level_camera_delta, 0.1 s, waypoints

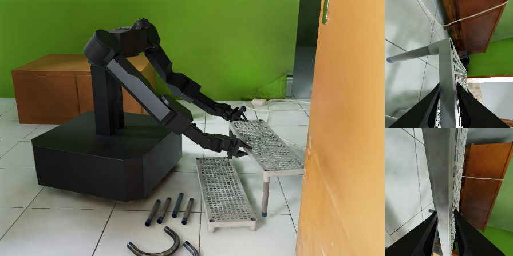R 266 741 1717, 95 29 10, 29 -96 5, 29. L 301 739 2110, 71 24 -66, -1 -94 -35, 33. Camera 972, 0 34 94, 100 0 0

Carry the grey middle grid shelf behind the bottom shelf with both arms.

R500518495499503500491 L502515493500499500490
